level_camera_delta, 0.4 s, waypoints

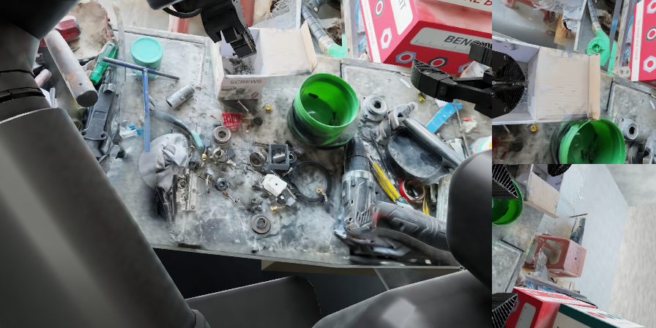R 381 460 392, -30 57 76, 92 -2 38, 105. L 115 605 482, 47 86 18, 23 8 -97, 4. Camera 702, 17 91 38, 98 -18 0

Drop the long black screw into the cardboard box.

L504523504500499499496
